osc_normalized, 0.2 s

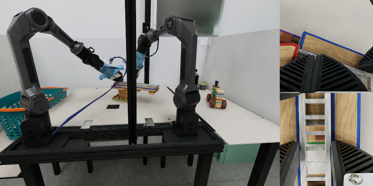R 331 -77 128, 17 30 -94, 86 -51 -1, 31. L 360 -7 138, 65 -53 -54, -34 -84 42, 0. Camera -494 -54 318, 95 -8 -31, -9 -100 0

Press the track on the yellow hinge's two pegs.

[0.000, 0.000, 0.000, 0.000, 0.000, 0.000, 1.00, -0.003, 0.005, -0.009, 0.004, 0.003, 0.001, 1.00]
